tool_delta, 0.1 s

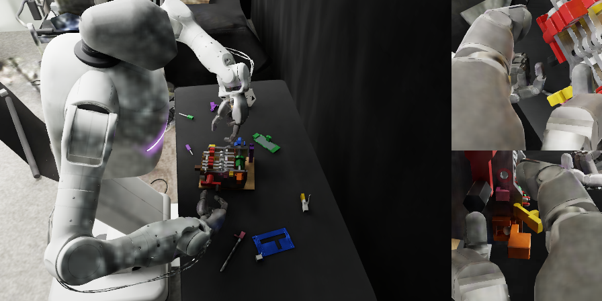R -54 959 685, -21 20 96, -73 -68 -2, 37, tips -49 -72 199, -46 -118 199, -24 -78 97, -5 -82 91, 16 -87 80. L -19 867 907, -63 72 -28, 77 55 -33, 47, tips -50 67 199, -48 123 199, -25 77 99, -5 79 94, 14 83 85. Camera 1058, 0 73 69, 100 0 0

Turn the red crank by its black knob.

R501499503501499501503t500500500i500500500 L500500500500500500502t500501500i500499500
